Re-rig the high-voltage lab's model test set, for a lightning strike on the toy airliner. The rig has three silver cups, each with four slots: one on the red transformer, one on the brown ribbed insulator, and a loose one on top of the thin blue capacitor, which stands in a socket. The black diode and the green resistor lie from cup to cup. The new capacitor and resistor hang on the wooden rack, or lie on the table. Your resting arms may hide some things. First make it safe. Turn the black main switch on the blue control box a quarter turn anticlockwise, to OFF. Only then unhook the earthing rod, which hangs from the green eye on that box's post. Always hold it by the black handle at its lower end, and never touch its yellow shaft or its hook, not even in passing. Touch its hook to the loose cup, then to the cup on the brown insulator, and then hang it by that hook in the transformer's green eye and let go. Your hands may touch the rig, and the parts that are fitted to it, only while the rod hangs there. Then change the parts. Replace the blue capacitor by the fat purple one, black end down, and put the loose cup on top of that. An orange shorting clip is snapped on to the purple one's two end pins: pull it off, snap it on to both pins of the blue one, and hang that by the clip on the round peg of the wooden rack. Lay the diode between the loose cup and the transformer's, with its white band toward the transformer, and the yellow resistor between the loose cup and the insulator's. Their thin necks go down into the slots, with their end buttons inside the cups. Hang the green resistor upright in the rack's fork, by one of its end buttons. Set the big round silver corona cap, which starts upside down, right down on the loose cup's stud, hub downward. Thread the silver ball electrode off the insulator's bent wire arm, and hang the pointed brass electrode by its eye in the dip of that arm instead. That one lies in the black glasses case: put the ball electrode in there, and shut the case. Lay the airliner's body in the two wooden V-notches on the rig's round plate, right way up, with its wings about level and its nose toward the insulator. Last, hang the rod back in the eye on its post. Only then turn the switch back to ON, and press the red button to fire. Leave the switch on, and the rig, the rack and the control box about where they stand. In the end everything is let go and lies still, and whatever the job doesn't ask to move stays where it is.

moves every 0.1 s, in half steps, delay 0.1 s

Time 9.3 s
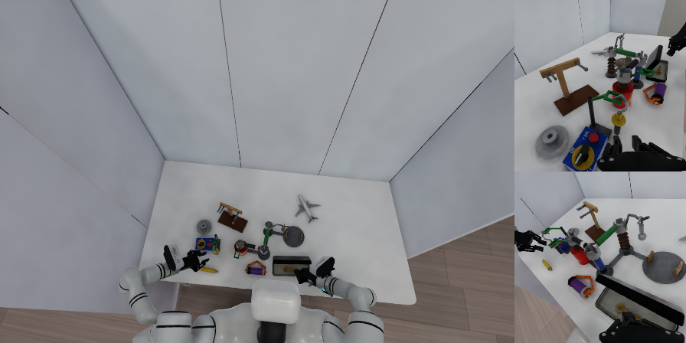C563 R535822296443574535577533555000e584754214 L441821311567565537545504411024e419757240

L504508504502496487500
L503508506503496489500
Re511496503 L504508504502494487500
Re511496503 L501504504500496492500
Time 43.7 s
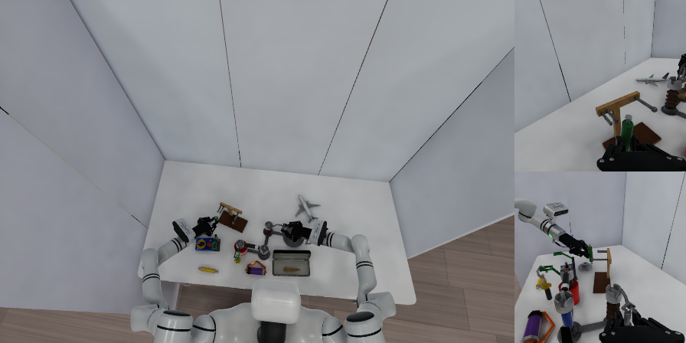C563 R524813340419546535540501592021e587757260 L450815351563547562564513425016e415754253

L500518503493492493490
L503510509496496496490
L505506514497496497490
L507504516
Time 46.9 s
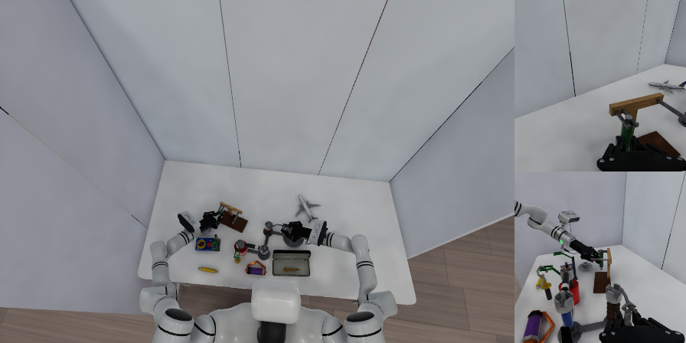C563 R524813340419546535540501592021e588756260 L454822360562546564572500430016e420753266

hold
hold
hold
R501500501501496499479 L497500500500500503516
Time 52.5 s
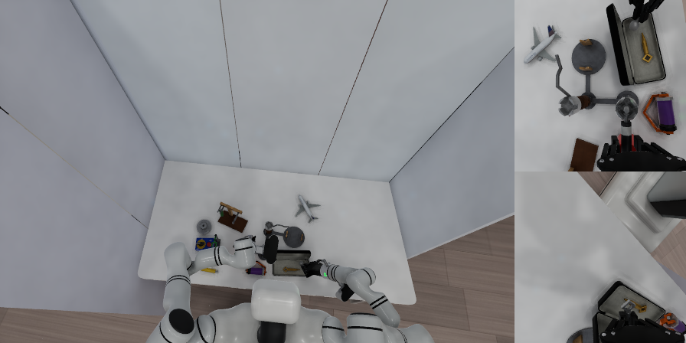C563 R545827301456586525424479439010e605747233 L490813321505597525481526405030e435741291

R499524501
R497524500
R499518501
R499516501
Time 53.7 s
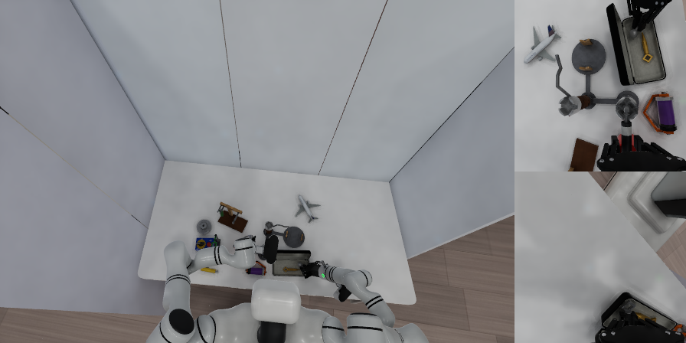C563 R545835301456586525424479439010e602750233 L490813321505597525481526405030e435740292

R499502501500498497514 L499500499500502500470
R499502501500498497509 L500502497500502500470
R499502501500498500506 L500502497500502500483
R499500499 L501500499500500500485
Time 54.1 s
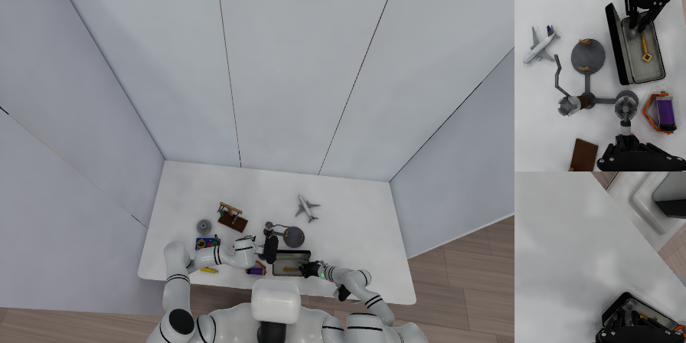C563 R545835301456586525424479439019e602749234 L490813321505597525481526405017e435740292

R511480495 L501484499500500500485
R522460488 L501468499500500500485
R523464487500494492500 L486450497500506503490
R513474488501488483500 L470440495498512504490
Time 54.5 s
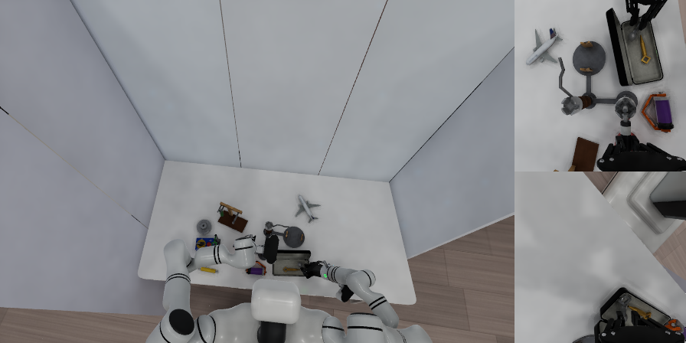C563 R546830300456586525424479438019e604747233 L490809320505597525480526405017e434738293

R506478495502488484500 L468448498500512503490
R499490496502486484500 L458456496500516506490
R494500497501482483500 L445458491498520507490
R486498502501482483500 L438458492498520507490
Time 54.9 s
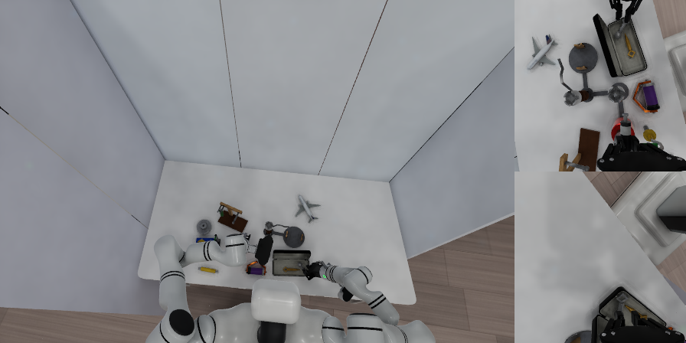C563 R547827298464591522428488431019e606747236 L483798318505597523468524408017e429733295

R490498504502490490500 L459476497498512504490
R489498502502488490500 L455486496498512504490
R492500500499484484500 L439486491498520504490
R484496504499480484500 L427484492497522506490
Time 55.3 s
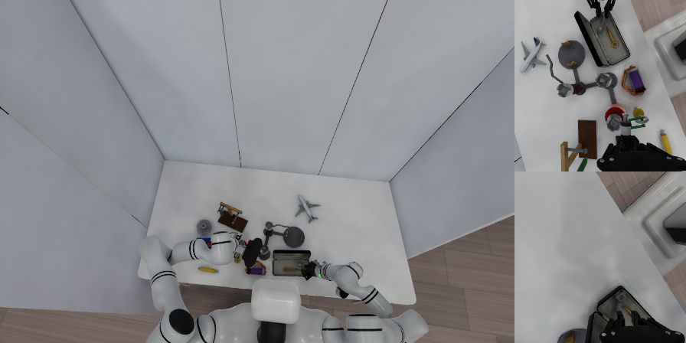C563 R545827299471594519434495425019e604749243 L473793317505598522456521413017e420728294

R490498504500488492500 L455490496498510504490
R489498502499490490500 L455496496500510503490
R489500500499486484500 L438498492498520504490
R484498504499480484500 L421500492497518506490
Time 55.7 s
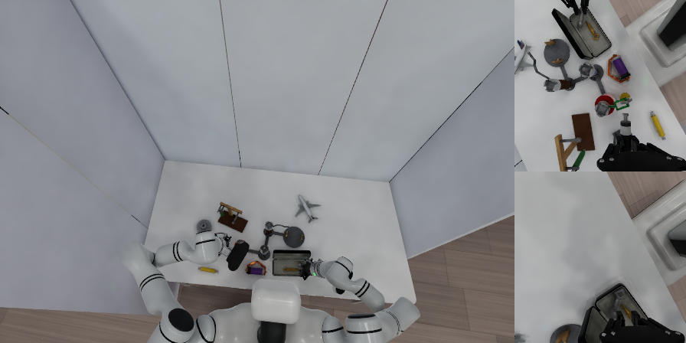C563 R544827299477596516440499420019e602750250 L464791316505598520446520418017e411724290

R491498503499488490500 L452500496497510503490
R491498503499488490500 L453500494498510504490
R489500500498484486500 L441500492498518504490
R484498504498482486500 L422500490497520506490
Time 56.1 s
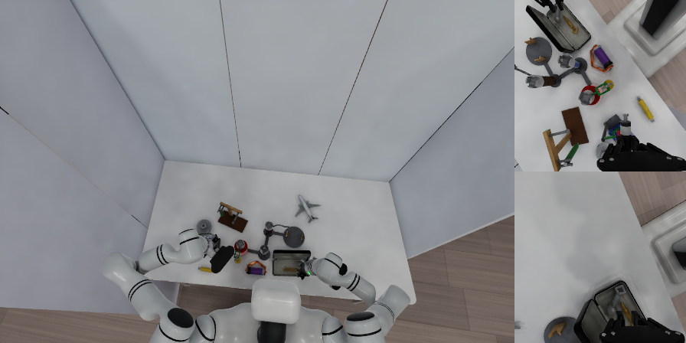C563 R541826299485598513449503414019e598751259 L452791315504598518435517425017e400721283

R490498501499488490500 L451500494499510501490
R490500501499488490500 L452500490499508501490e475494458
R490500501496484487500 L441500484498518504490e469488447
R486498502495480486500 L426502479496520507490
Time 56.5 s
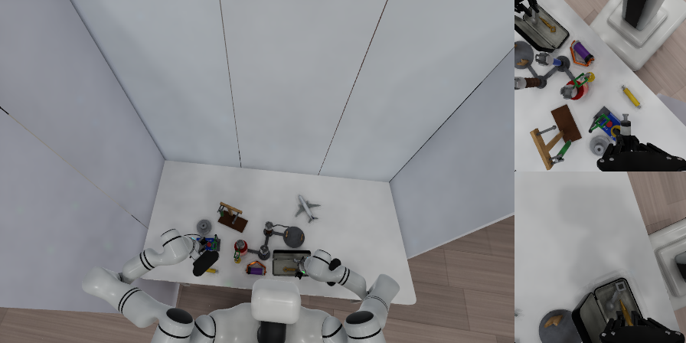C563 R539826299493599510460506409019e592751267 L439791313504599517424514436017e392717272

R490498501497488491500 L455500487497510503490
R486498500496484487500 L460512483497514503490
R486500500492476480500 L451524477496532504490
R474496502491472478500 L451540480494532505490
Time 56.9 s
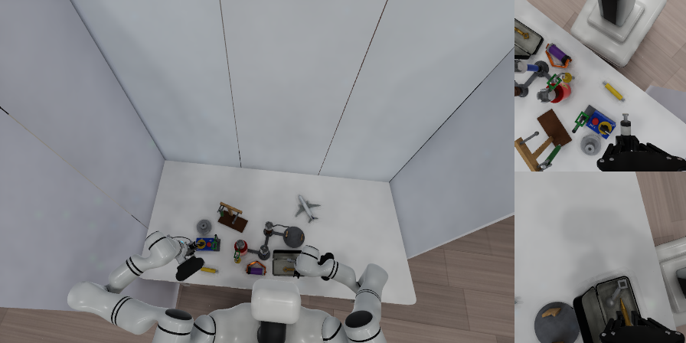C563 R537826299502600506472506404019e584750276 L429793310503599514415510449016e387714263

R477496502491472478500 L468548489496532504490
R476496501489470480500 L476552492496534501490
R477496499487472480500 L478552494494532503490
R484496498492484488500e459474533 L479554492496532504490
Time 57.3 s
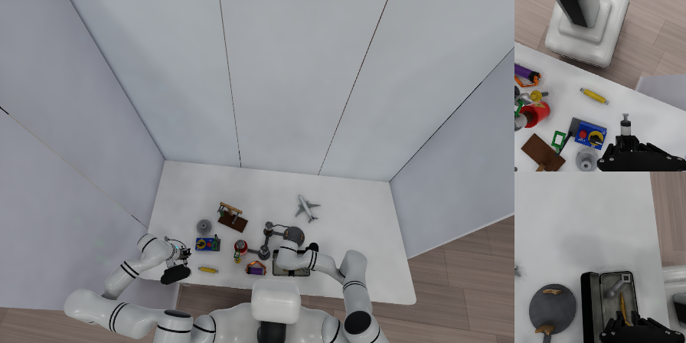C563 R533826300517598500492501400019e571747285 L421802307503600509404506473016e386715258

R492496500e489480521 L482554495497536503490
R504498504 L480554494494534503490
R504498504 L479552495494532503490
L482550498497534503490
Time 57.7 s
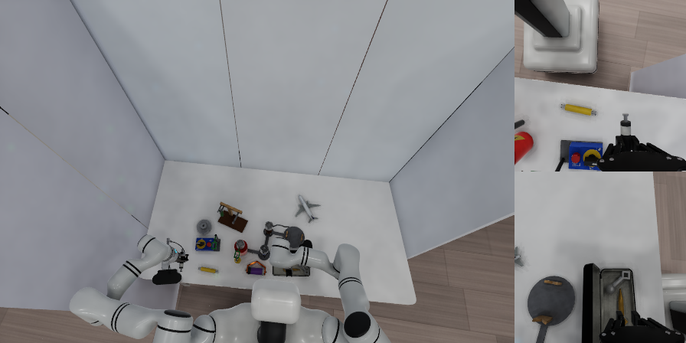C563 R531826299520598499497499400019e566744289 L417814306502600505400502499016e387719258

L480552497496536504490
Re502486511 L482552495494536503490
Re504484513 L483550497496532501490e514528506
L490530498499518501490e510522502
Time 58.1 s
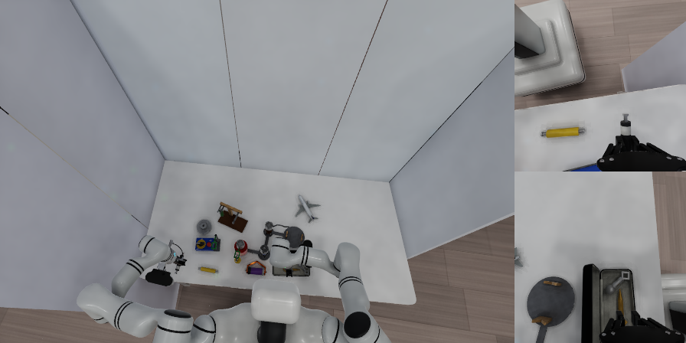C563 R532826299520598498497499400019e566743290 L412823305501600502403500523016e388722259

L499528499499508501490
L499532499499508501490
L500532497499506499490
L500526500500506500490
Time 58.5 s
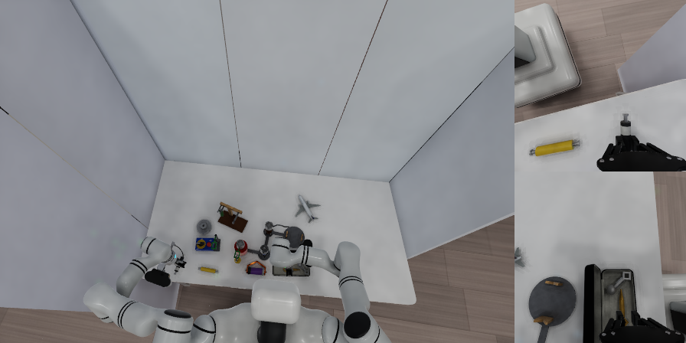C563 R532826300520598499497499400019e566742290 L410831305499600500406499534016e391726260

Re502486511 L500520500
Re502484511 L503512500
L501510501
L501512499
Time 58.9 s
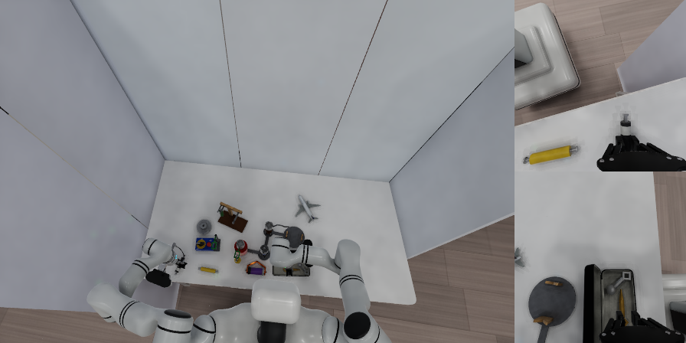C563 R532825300520598499497499400019e567741292 L410834305499600500406499535017e392728260

L501514499
L501514499
L501514499
L503508500
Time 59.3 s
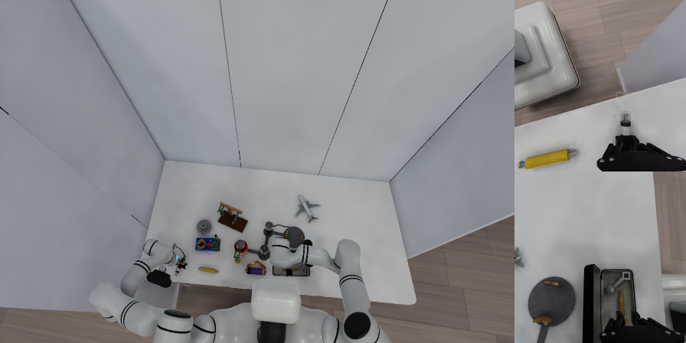C563 R532826300520598499497499400019e567741292 L410837305499600500406499535017e392730260

hold
Re501490507
Re501490507
hold
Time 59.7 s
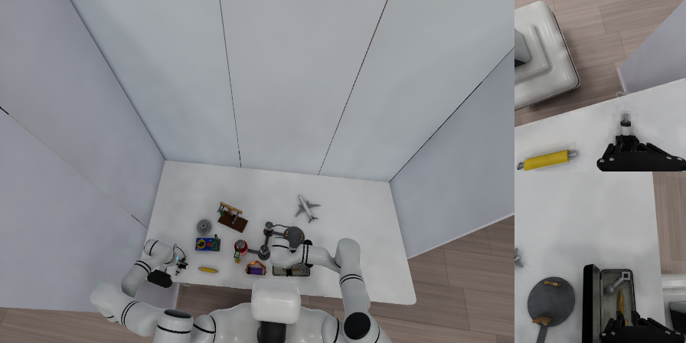C563 R532826300520598499497499400019e567740292 L410837305499600500406499535017e393730260

hold
hold
R503526497 L500500500500502500514
R507550496 L500500500500502500508
R504538493 L500500500500500500505
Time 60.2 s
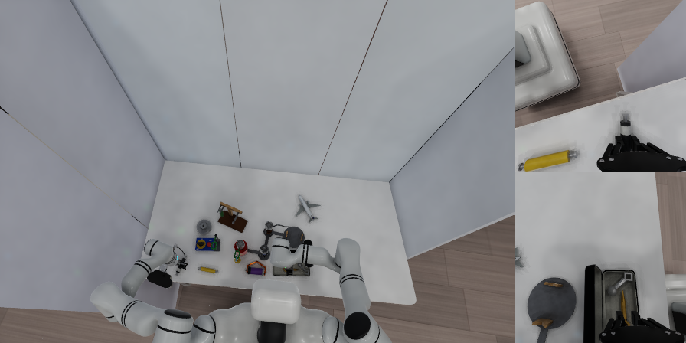C563 R532827300521598499497500400019e567740292 L410837305499600500407499536018e393730260

R500518494 L500482500
R500514497 L500468500
R500512497 L497466500
R500510497e500492506 L497472497
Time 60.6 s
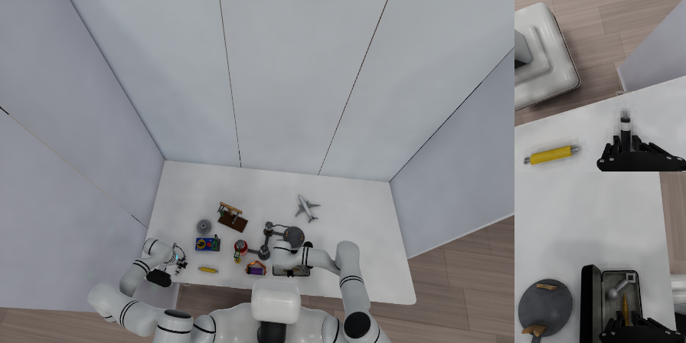C563 R533833300521598499497500400019e567742291 L411833305499600500407499536024e392728260

R500510497e501492507 L497478497
R501506501 L497482497
R501504501 L497484497
R500504500 L497486497
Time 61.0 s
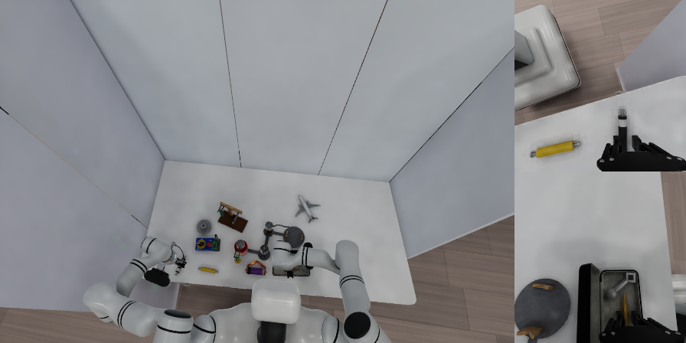C563 R533835299520598499497499400019e567741291 L411829305499600500407499536024e390725260

R501504499 L497488497
R501508499 L500494497
R501512499
R500508497
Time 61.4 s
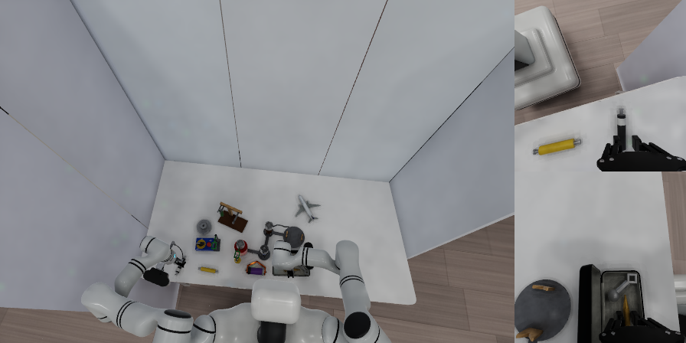C563 R534836300521598499497500400019e567742291 L410827305499600500407499536024e390724260

R497504497e498492507
Re498490507
hold
hold
